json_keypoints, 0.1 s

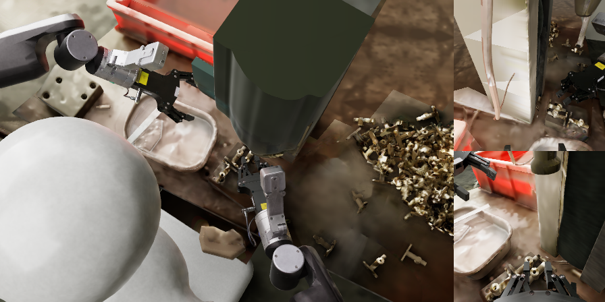R 331 -88 79, 63 67 -39, 70 -71 -10, 21. L 362 83 150, 29 -77 -57, -94 -35 -1, 68. Camera 84 -183 1167, 21 14 -97, 54 -84 0
{"right": {"points": [255.0, -168.6, 125.2, 316.3, -73.2, 80.8, 345.2, -102.7, 76.7]}, "left": {"points": [327.2, 175.9, 217.8, 320.5, 68.1, 149.3, 403.2, 98.8, 149.9]}}

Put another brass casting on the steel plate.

{"right": {"points": [242.5, -202.0, 132.1, 307.8, -111.3, 83.8, 335.3, -142.0, 81.0]}, "left": {"points": [327.2, 176.0, 217.8, 320.6, 68.2, 149.2, 403.6, 99.1, 149.8]}}
